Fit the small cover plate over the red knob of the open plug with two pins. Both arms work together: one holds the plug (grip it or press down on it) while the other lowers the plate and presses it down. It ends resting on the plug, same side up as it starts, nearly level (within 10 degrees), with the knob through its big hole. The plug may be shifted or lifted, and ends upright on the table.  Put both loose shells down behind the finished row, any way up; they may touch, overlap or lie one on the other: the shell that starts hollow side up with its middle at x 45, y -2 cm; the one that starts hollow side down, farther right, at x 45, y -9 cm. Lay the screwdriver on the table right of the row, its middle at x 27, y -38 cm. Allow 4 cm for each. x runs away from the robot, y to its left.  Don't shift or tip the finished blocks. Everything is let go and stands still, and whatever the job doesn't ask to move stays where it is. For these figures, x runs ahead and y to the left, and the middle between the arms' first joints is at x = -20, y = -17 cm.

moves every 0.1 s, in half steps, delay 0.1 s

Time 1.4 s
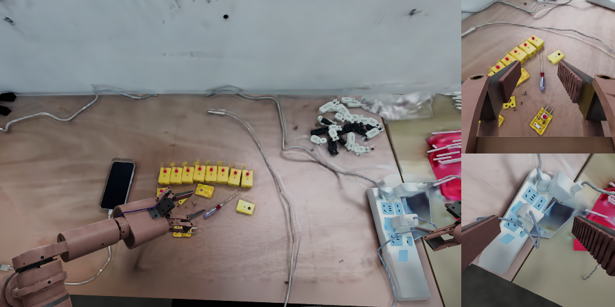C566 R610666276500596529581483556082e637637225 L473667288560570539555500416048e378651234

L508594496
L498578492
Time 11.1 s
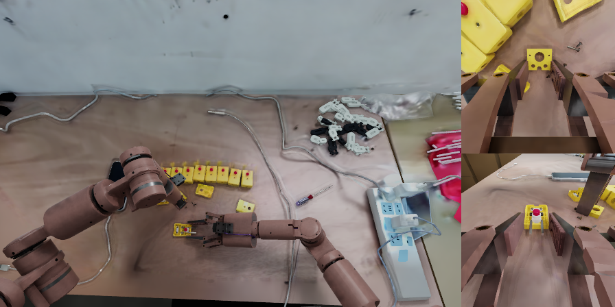C566 R460696275408538506506500600032e568645216 L450699297500600500571500430029e400628258

R500500500500500500493 L500500500500500500492
R500500502500500500493 L500500500500500500492
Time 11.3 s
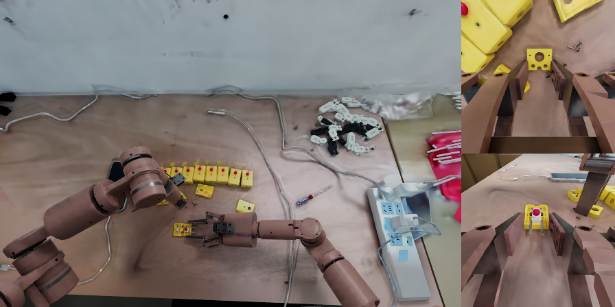C566 R460696275407538506506500600032e568645216 L450699297500600500571500430029e400628258

hold
hold
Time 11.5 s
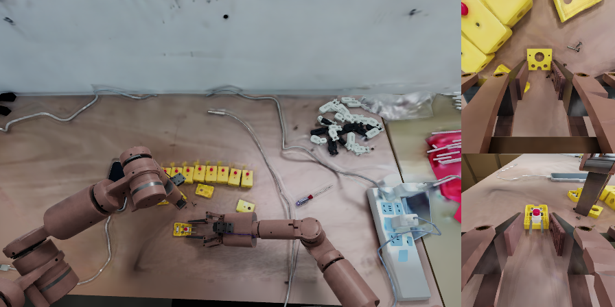C566 R460697275408538506506500600032e568645217 L450699297500600500571500430029e400628258

hold
hold
